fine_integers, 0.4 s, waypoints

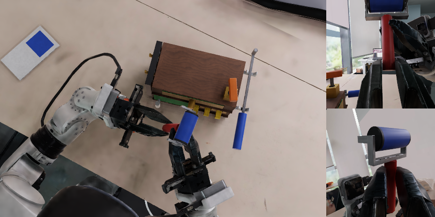R 224 -11 240, 60 64 48, 79 -55 -25, 13. L 227 18 199, 12 -90 42, -99 -13 0, 14. Camera 146 -27 832, 17 10 -98, 50 -87 0
22431,-1065,24013,-12155,-3293,-18041,1333,22704,1791,19885,9544,-8348,14964,1378

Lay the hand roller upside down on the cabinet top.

22434,-1143,24078,-12106,-3216,-18028,0,22710,1795,19896,9545,-8351,14964,2666
